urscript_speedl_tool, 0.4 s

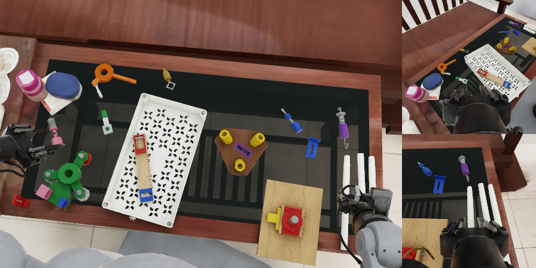R 386 1175 190, 7 87 49, 99 0 -13, 32. L -321 953 272, 44 82 36, 63 0 -78, 34. Camera 1193, 0 96 29, 100 0 0

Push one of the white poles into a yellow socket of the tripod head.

speedl(in_tool([-0.001, -0.003, 0.011, 0.00, 0.00, 0.00]), a=5) # right
rq_move(159) # right
speedl(in_tool([0.000, 0.000, 0.000, 0.00, 0.00, 0.00]), a=5) # left
rq_move(155) # left
